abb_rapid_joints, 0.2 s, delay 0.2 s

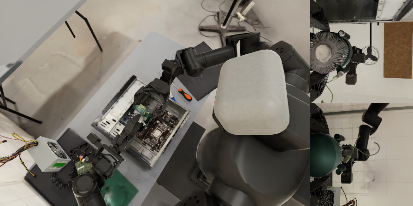R joints -28 -49 54 -112 -46 -3 40, 344 60 307, 0 100 -4, 100 0 0, 89. L joints -24 53 -34 -89 122 70 -27, 341 70 289, 0 -100 3, -1 4 100, 85. Camera 179 203 985, 20 -29 -93, -82 -57 0
T_ROB_R: MoveAbsJ [-27.7,-49.4,53.6,-112.4,-45.9,-3.3,40.0], vmax, fine, tool0;
T_ROB_R: g_MoveTo 88.7;
T_ROB_L: MoveAbsJ [-24.1,53.5,-33.8,-88.8,121.6,69.6,-27.2], vmax, fine, tool0;
T_ROB_L: g_MoveTo 84.7;

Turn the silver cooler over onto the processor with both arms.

T_ROB_R: MoveAbsJ [-31.7,-52.0,53.6,-117.9,-46.8,5.5,37.2], vmax, fine, tool0;
T_ROB_R: g_MoveTo 48.0;
T_ROB_L: MoveAbsJ [-22.6,50.2,-32.3,-86.4,115.6,70.3,-36.4], vmax, fine, tool0;
T_ROB_L: g_MoveTo 43.2;
